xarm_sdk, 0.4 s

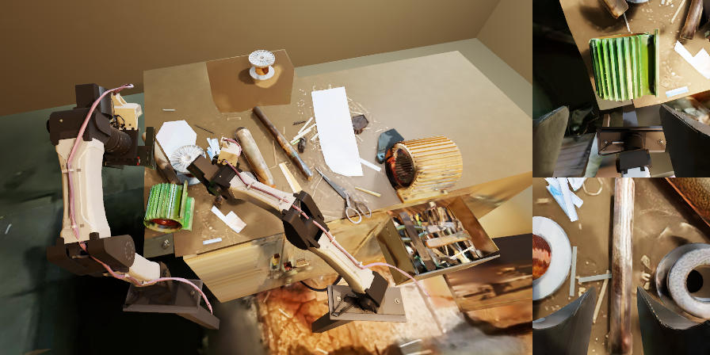R 389 164 232, 80 1 -60, -15 -97 -21, 39. L 275 358 455, 45 0 -89, 1 -100 1, 87. Camera -149 -11 1064, 54 2 -84, 4 -100 0
right.set_servo_cartesian([389.4, 163.8, 231.6, -161.0, -50.4, -23.7])
right.set_gripper_position(379)
left.set_servo_cartesian([274.6, 358.4, 455.0, 179.5, -27.0, 0.8])
left.set_gripper_position(850)

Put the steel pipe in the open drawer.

right.set_servo_cartesian([391.9, 158.2, 240.9, -160.6, -51.7, -25.2])
right.set_gripper_position(374)
left.set_servo_cartesian([274.6, 358.4, 455.3, 179.5, -27.0, 0.8])
